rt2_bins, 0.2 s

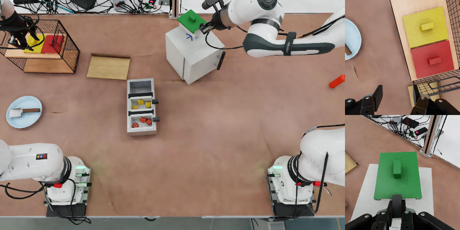R 594 -115 311, 45 39 -80, 65 -76 -1, 17. L 522 643 296, 4 2 -100, 96 -28 3, 54. Camera -90 27 1044, 34 0 -94, 0 -100 0

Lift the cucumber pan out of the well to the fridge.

0 135 120 117 127 128 119 255 144 145 125 128 130 139 102
